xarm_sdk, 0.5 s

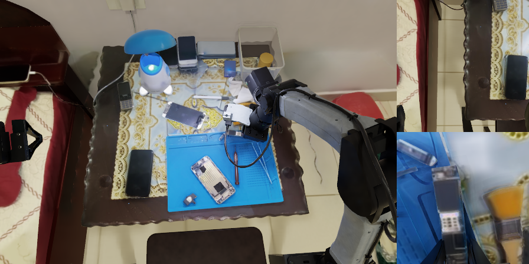R 383 -155 17, 6 19 -98, 95 -30 0, 20. L 275 353 297, 45 -2 -89, 1 -100 3, 98. Camera 74 15 731, 41 -3 -91, -6 -100 0
right.set_servo_cartesian([382.7, -154.9, 16.7, -180.0, -11.6, 72.4])
right.set_gripper_position(176)
left.set_servo_cartesian([274.7, 353.1, 296.9, 178.2, -26.9, 1.5])
left.set_gripper_position(850)

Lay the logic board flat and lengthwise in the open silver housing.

right.set_servo_cartesian([383.2, -151.8, 45.8, -181.1, -12.3, 72.5])
right.set_gripper_position(127)
left.set_servo_cartesian([274.7, 353.1, 297.1, 178.1, -26.9, 1.5])
